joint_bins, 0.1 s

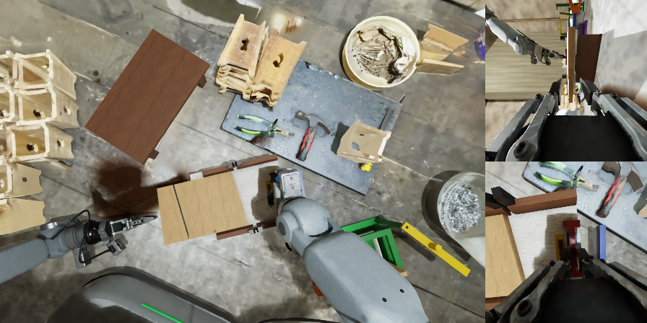R joints 19 59 -102 87 114 -24 21, 467 -136 134, 19 12 -97, 54 -84 0, 10. L joints 69 -47 34 -52 69 -6 -76, 232 172 122, 61 -79 0, 1 0 -100, 35. Camera 423 -39 1003, 8 4 -100, 41 -91 0

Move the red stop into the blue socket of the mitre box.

128 128 127 128 129 129 128 70 128 128 128 128 128 128 128 89
